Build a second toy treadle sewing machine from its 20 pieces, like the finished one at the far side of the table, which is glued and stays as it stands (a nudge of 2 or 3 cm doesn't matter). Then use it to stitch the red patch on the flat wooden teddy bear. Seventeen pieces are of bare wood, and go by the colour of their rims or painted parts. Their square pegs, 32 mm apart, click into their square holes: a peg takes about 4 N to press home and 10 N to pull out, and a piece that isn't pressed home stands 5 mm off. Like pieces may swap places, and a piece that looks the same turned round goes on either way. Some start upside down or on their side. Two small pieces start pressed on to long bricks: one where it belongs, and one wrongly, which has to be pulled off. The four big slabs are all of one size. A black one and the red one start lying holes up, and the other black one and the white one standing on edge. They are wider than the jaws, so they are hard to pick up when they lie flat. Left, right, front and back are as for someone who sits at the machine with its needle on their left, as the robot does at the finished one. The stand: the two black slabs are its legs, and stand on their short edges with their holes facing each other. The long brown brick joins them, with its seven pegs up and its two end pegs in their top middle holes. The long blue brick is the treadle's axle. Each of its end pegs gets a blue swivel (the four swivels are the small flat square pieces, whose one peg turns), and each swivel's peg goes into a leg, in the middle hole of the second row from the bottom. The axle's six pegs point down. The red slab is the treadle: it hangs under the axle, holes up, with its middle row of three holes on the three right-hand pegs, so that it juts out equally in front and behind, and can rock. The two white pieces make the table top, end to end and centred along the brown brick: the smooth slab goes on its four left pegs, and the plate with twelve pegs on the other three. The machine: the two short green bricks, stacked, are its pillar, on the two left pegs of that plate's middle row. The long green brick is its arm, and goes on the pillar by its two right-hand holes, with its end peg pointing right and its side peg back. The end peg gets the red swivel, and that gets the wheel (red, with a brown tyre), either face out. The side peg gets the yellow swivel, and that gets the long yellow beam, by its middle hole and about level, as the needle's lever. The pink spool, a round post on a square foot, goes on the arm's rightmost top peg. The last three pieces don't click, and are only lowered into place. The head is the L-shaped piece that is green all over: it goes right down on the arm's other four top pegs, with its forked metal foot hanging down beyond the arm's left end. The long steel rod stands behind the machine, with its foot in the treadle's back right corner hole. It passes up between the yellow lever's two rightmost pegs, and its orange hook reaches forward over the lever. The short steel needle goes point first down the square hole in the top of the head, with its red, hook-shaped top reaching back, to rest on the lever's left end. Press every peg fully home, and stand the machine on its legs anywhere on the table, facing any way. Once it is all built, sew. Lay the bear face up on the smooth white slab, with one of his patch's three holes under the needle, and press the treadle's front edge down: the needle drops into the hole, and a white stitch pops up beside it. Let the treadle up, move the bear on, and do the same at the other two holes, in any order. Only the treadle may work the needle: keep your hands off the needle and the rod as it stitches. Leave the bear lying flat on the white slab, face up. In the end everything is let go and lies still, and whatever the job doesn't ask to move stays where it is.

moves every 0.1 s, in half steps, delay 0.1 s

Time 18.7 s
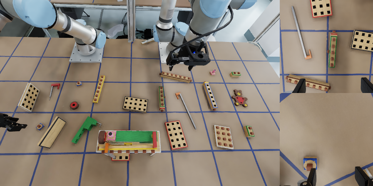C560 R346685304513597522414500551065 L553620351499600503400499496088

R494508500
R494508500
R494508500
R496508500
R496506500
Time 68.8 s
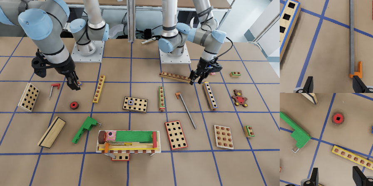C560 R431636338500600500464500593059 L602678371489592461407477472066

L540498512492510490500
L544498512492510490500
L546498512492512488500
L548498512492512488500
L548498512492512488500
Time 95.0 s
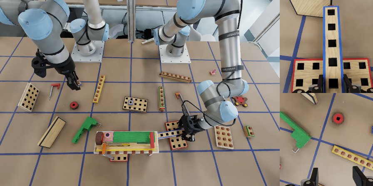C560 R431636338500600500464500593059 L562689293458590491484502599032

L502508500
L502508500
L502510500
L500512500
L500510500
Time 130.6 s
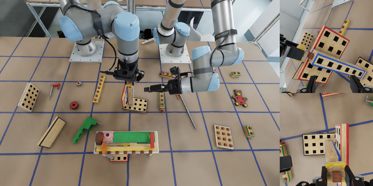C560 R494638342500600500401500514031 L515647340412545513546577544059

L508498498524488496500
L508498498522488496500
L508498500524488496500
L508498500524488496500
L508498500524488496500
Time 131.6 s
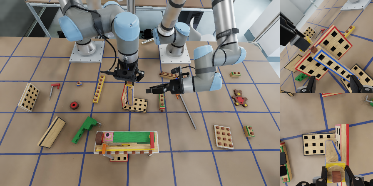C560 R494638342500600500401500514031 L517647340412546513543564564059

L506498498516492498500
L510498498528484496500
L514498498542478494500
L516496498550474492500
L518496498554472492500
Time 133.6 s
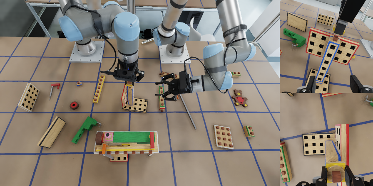C560 R494638342500600500401500514031 L527644339413547513496466594059

L520500500558470492500
L520500502560470492500
L520502502560468492500
L520502502560468492500
L520502502560470492500
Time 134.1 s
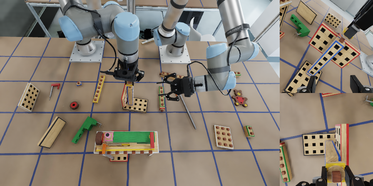C560 R494638342500600500401500514031 L530644340413547513480440578059

L520502502560470492500
L520502502560470492500
L520502502560470492500
L520502502560470492500
L520502502558470492500
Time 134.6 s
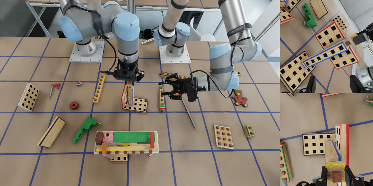C560 R494638342500600500401500514031 L533644340412546514466421551059

L520502502558470492500
L520502502558470492500
L516504502546476492500
L514504502542478494500
L514504500540480494500
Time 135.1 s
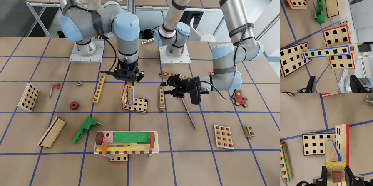C560 R494638342500600500401500514031 L536644340412546514457412522059

L512502500536482494500
L512502500536482496500
L512502502536482496500
L512504502534484496500
L510504502530486496500
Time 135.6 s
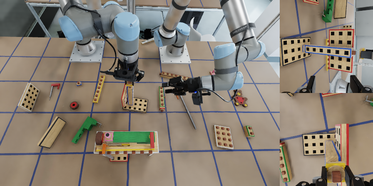C560 R494638342500600500401500514031 L538644341412546514454411501059

L510504500528486496500
L508504500526488496500
L508502500526488496500
L508502500526488496500
L508502500524488498500
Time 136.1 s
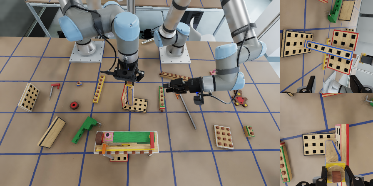C560 R494638342500600500401500514031 L539644341412546514452413485059

L508504500524488498500
L508504502524488498500
L508504502524488496500
L510502502526488496500
L508502502524488496500
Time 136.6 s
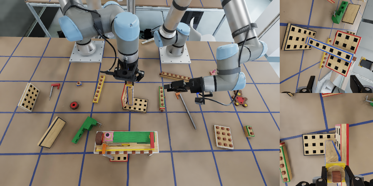C560 R494638342500600500401500514031 L540644341412546514452417472059

L506502500518490498500
L504502500512494498500
L502502500506496500500
hold
hold
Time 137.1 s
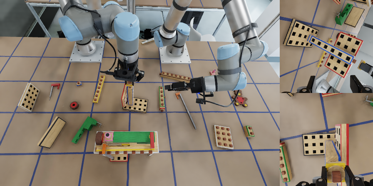C560 R494638342500600500401500514031 L541644341412546514452420464059

L506502500516492498500
L510502500530486496500
L514502502542480494500
L518502502550476494500
L518502502556474492500
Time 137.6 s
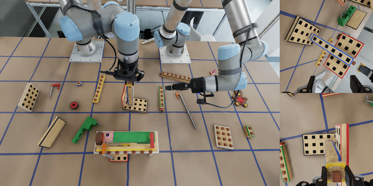C560 R494638342500600500401500514031 L542644341412545514454426451059

L520502502558472492500
L520502502558472492500
L520502502558470492500
L520500502558470492500
L520500502558472492500
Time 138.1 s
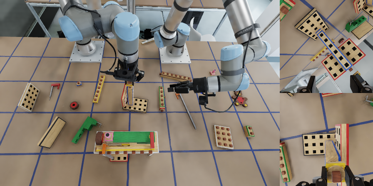C560 R494638342500600500401500514031 L545644341412544515461447425059

L520500502560472492500
L520502502560472492500
L520502502560472492500
L520502502560472492500
L520500502560472492500
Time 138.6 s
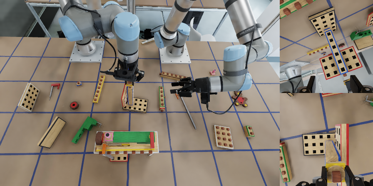C560 R494638342500600500401500514031 L548644342411543515472475407059

L520500502558472492500
L516500502544478494500
L512500500530486496500
R504490508 L508502500516492498500
R508482514500504500490 L504502500508496498500
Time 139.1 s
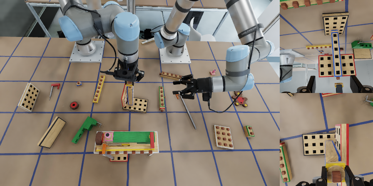C560 R494638342500600500401500514031 L550644342411543515483499401059

R510480518
R514480526500506500490
R518484532500508500490
R520490536500508500490
R522492540500510500490
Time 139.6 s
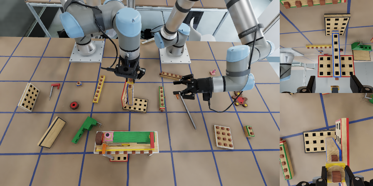C560 R496635346500600500402500517031 L551644342411543515484501401059

R522496544500510500490
R520496540500508500490
R520498540500508500490
R522498540500508500490
R522498542500510500490
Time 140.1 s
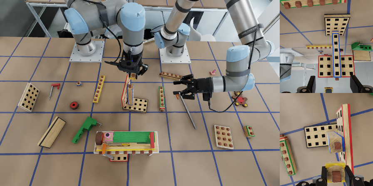C560 R499635352500600501402500522031 L551645342411543515484501401059

R524498542500510500490
R524498544500510500490
R524498544500510500490
R524498544500510500490
R520500536498508500490
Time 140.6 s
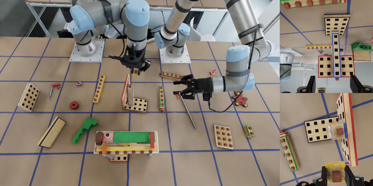C560 R502635358500600501404500527031 L551645342411543515484501401059

R520500536498508500490
R520500536498508500490
R520500538500508500490
R522502542500508500490
R522502542500510500490
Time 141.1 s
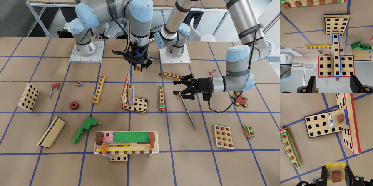C560 R506635364500600500405500531031 L551644342411543515484501401059

R522502544500510500490
R524502544500510500490
R520502536500508500490
R518506534500508500490
R518510534500508500490
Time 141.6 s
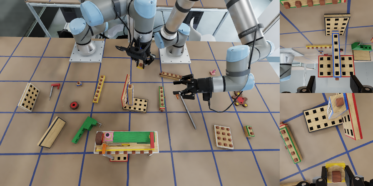C560 R509635370500600501407500536031 L551644342411543515484501401059

R520514536500508500490
R520516538500510500490
R522518540500510500490
R522518540500510500490
R522518542500510500490
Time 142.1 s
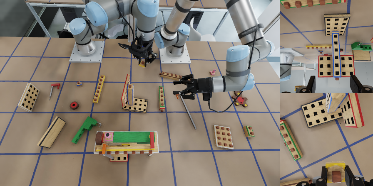C560 R511637375500600501408499540031 L551644342411543515484501401059

R518514532500508500490
R516520528500508500490
R514524526498508500490
R514530526498508500490
R514536526500508500490
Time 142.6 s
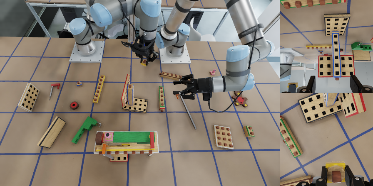C560 R514641380500600501410499544031 L551644342411543515484501401059

R514538526500510500490
R514540526500510500490
R514542526500510500490
R512534522500508500490
R510534520500508500490
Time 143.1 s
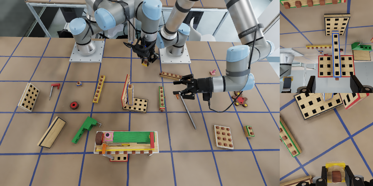C560 R516646384500600501413499549031 L551644342411543515484501401059

R508538516500508500490
R508542516500508500490
R508546516500510502490
R508548516500510502490
R508548516500510502490
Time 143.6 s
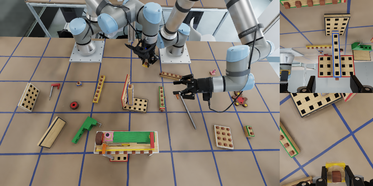C560 R517652386500600501415499553031 L551644342411543515484501401059

R508548514500510500490
R506538512500508500490
R506538512500508500490
R506540512500508500490
R508544512500508500490
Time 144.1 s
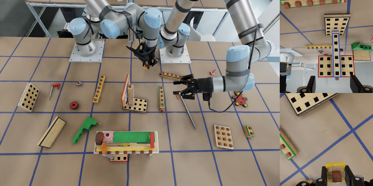C560 R518657388499600501417499556031 L551644342411543515484501401059

R508546514500508500490
R508548514500508500490
R508548514500508500490
R508550514500510500490
R506540512500508500490
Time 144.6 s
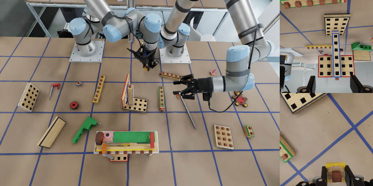C560 R519665390499600500420499560031 L551644342411543515484501401059

R506540512
R506540512
R508544514
R508546514
R508548514
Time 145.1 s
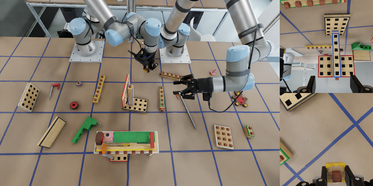C560 R520671392499600500422499562031 L551644342411543515484501401059

R508548514
R508550516
R506540512
R506540512
R506540512
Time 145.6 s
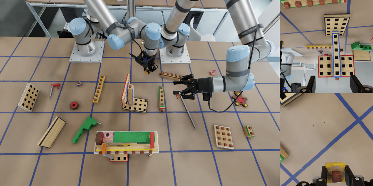C560 R521677394499600500422499562031 L551644342411543515484501401059

R506544512
R506546514
R506548514
R506548514
R506546514
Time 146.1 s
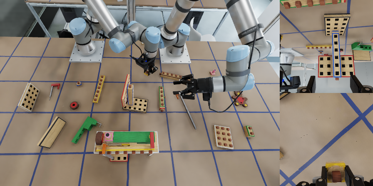C560 R522684396499600500422499562031 L551644342411543515484501401059

R506540512
R506538510
R504536508
R504534506
R502532506
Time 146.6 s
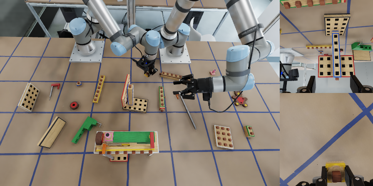C560 R523689397499600500422499562031 L551644342411543515484501401059

R502530504
R502526504
R502524504
R502522504
R502520504
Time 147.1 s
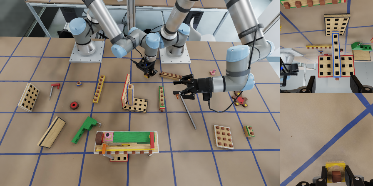C560 R523693397499600500422499562031 L551644342411543515484501401059

R502520504
R500518502
R500516502
R500514502
R500512502
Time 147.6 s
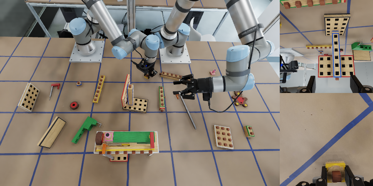C560 R523696398499600500422499562031 L551644342411543515484501401059

R502512502
R502512502
R502510502
R500510502
R500510502
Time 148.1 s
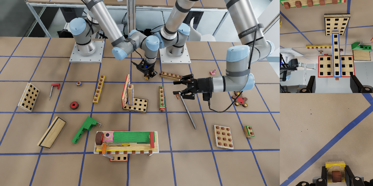C560 R524697398499600500422499562031 L551644342411543515484501401059

R500510502
R500510502
R500510502
R502510504
R502510504
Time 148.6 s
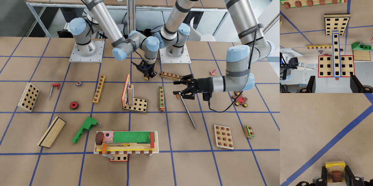C560 R523698398499600500422499562031 L551644342411543515484501401059

R502508502
R500506502
R500504502
hold
hold
R500502500500500500528
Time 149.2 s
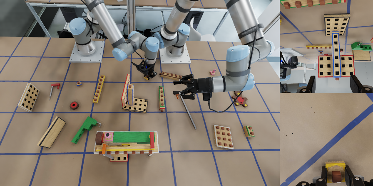C560 R524699398499600500422499562031 L551644342411543515484501401059

R500502500500500500528
R500502500500500500528
R500500500500500500528
R500500500500500500528
R500500500500500500514
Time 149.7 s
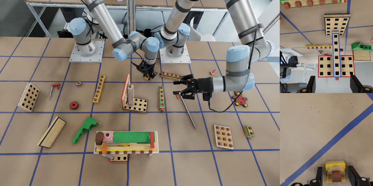C560 R524699398499600501422499562052 L551644342411543515484501401059

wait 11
R500480500
R500458500
R496420498
R492386496
R466362492500492500507
